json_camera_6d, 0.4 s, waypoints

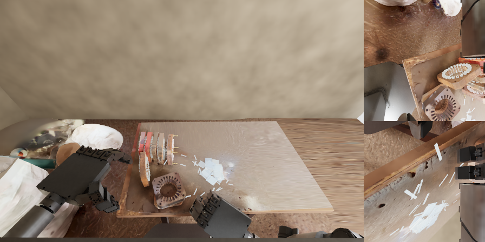R 105 397 674, -7 21 98, 23 96 -18, 65, tips -106 -39 151, -137 -105 149, -116 -127 151, -52 -80 42, -34 -101 42. L -234 227 525, 11 77 63, -41 -54 73, 131, tips -106 20 158, -179 163 137, -155 185 137, -47 84 40, -29 104 40. Base. Camera 758, 1 -72 -70
{"right": {"position": [0.105, 0.397, 0.674], "rotation": [0.971, -0.209, 0.118, 0.228, 0.956, -0.184], "gripper": 0.065, "thumb": [-0.106, -0.039, 0.151], "index": [-0.137, -0.105, 0.149], "middle": [-0.116, -0.127, 0.151], "ring": [-0.052, -0.080, 0.042], "little": [-0.034, -0.101, 0.042]}, "left": {"position": [-0.234, 0.227, 0.525], "rotation": [-0.907, 0.337, -0.252, -0.406, -0.544, 0.734], "gripper": 0.131, "thumb": [-0.106, 0.020, 0.158], "index": [-0.179, 0.163, 0.137], "middle": [-0.155, 0.185, 0.137], "ring": [-0.047, 0.084, 0.040], "little": [-0.029, 0.104, 0.040]}, "base": [0.000, 0.000, 0.000]}

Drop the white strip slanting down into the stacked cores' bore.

{"right": {"position": [0.105, 0.395, 0.678], "rotation": [0.971, -0.211, 0.115, 0.229, 0.956, -0.183], "gripper": 0.064, "thumb": [-0.106, -0.040, 0.150], "index": [-0.137, -0.105, 0.148], "middle": [-0.116, -0.127, 0.151], "ring": [-0.052, -0.080, 0.041], "little": [-0.034, -0.101, 0.043]}, "left": {"position": [-0.234, 0.227, 0.525], "rotation": [-0.906, 0.341, -0.252, -0.409, -0.546, 0.731], "gripper": 0.130, "thumb": [-0.105, 0.019, 0.158], "index": [-0.180, 0.164, 0.136], "middle": [-0.156, 0.186, 0.137], "ring": [-0.047, 0.084, 0.039], "little": [-0.029, 0.104, 0.039]}, "base": [0.000, 0.000, -0.001]}
